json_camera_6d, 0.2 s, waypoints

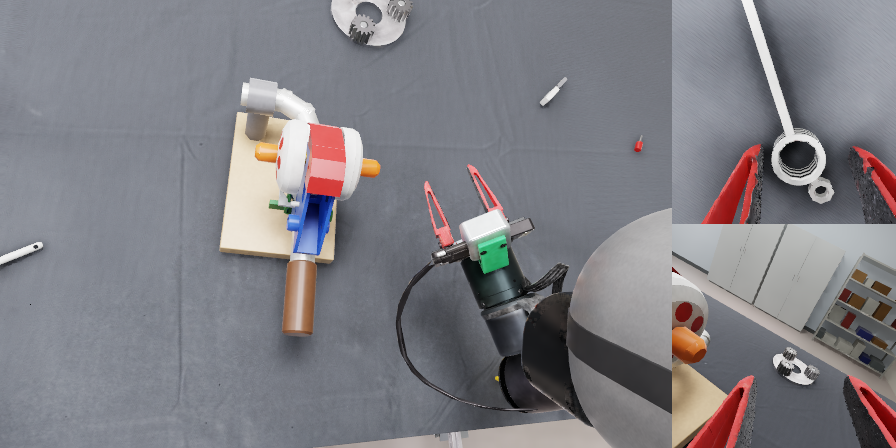R 133 -43 579, -34 -91 22, 92 -37 -12, 44. L -529 -142 662, -38 12 92, 73 -57 38, 44. Camera 700, 24 -32 -92
{"right": {"position": [0.133, -0.043, 0.579], "rotation": [-0.187, -0.164, -0.969, 0.922, -0.369, -0.116], "gripper": 0.044}, "left": {"position": [-0.529, -0.142, 0.662], "rotation": [-0.572, -0.809, -0.133, 0.726, -0.575, 0.378], "gripper": 0.044}}

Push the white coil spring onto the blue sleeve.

{"right": {"position": [0.132, -0.043, 0.579], "rotation": [-0.180, -0.176, -0.968, 0.926, -0.363, -0.106], "gripper": 0.045}, "left": {"position": [-0.533, -0.142, 0.660], "rotation": [-0.580, -0.804, -0.133, 0.721, -0.582, 0.376], "gripper": 0.045}}
